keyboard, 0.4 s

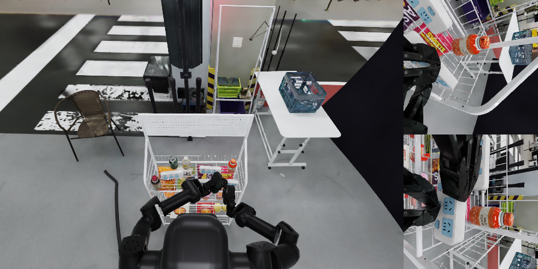R 205 1300 583, 3 55 84, 100 0 -3, 0. L 191 1244 609, 66 55 52, 63 -1 -78, 0. Camera 1324, 1 77 64, 100 -1 0

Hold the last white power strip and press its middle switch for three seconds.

-
